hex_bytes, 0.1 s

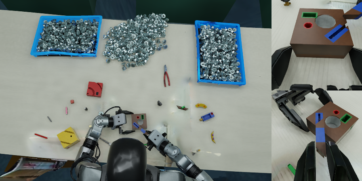R 60 1105 147, -66 51 55, 65 2 76, 13. L -8 1143 207, 90 42 7, 8 0 -100, 82. Camera 1158, 1 95 31, 100 -1 0

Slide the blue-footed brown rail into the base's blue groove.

800800800800800800FFF80F8038067FC81C8120B9
